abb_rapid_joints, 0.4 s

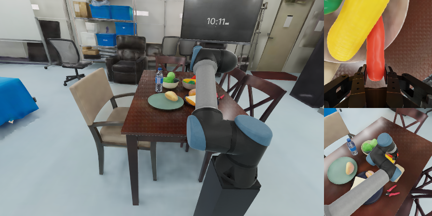R joints -188 -25 38 -132 -98 -134, 977 -44 97, 46 -21 -87, 77 58 27, 29. Camera -387 317 502, 87 -3 -49, -1 -100 5
MoveAbsJ [-188.5,-24.5,37.9,-132.3,-97.8,-133.8], vmax, fine, tool0;
g_MoveTo 29.4;

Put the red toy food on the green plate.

MoveAbsJ [-188.2,-24.3,36.3,-130.6,-99.0,-131.6], vmax, fine, tool0;
g_MoveTo 0.0;
